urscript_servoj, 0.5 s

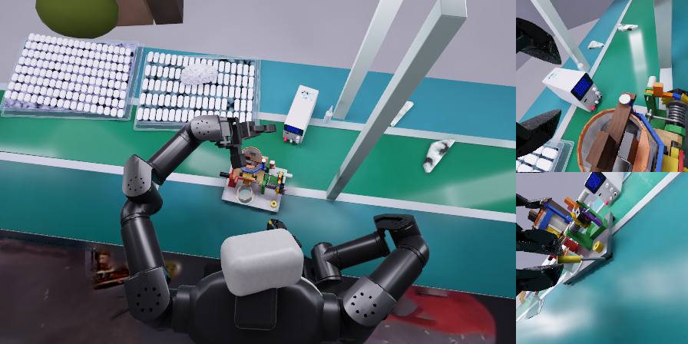R joints -70 -45 133 -134 129 -16 69, 298 -40 113, 72 43 -54, -68 57 -46, 13. L joints -80 27 -86 -60 -41 -37 -21, 628 -11 232, 36 -62 -70, 7 76 -64, 75. Camera 49 -5 1389, 34 2 -94, 5 -100 0
servoj([-1.2297, -0.7880, 2.3198, -2.3335, 2.2513, -0.2848, 1.2000]) # right
rq_move(220) # right
servoj([-1.4021, 0.4749, -1.5079, -1.0445, -0.7150, -0.6417, -0.3580]) # left
rq_move(47) # left

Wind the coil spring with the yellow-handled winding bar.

servoj([-1.1101, -0.9985, 2.0431, -2.4422, 1.9809, 0.0443, 1.0965]) # right
rq_move(255) # right
rq_move(46) # left
